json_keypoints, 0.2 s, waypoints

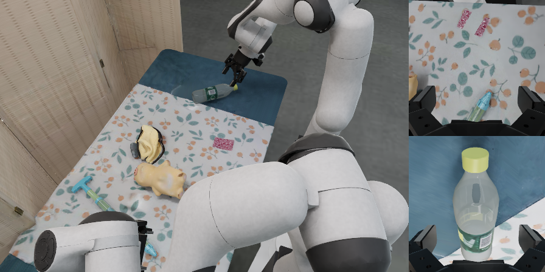R 433 -499 104, 41 30 -86, -61 79 -1, 85. L 439 364 240, -28 -35 -89, -14 93 -33, 85. Camera 220 535 1068, 18 -57 -80, -95 -30 0
{"right": {"points": [383.8, -534.5, 207.7, 464.7, -540.5, 104.9, 401.1, -457.3, 103.5]}, "left": {"points": [472.9, 406.8, 346.9, 431.7, 413.2, 222.8, 446.7, 315.4, 256.9]}}

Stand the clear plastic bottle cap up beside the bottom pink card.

{"right": {"points": [389.2, -537.2, 203.4, 470.9, -540.8, 101.1, 407.7, -456.9, 101.6]}, "left": {"points": [472.9, 406.6, 346.8, 431.7, 413.2, 222.7, 446.7, 315.1, 256.9]}}
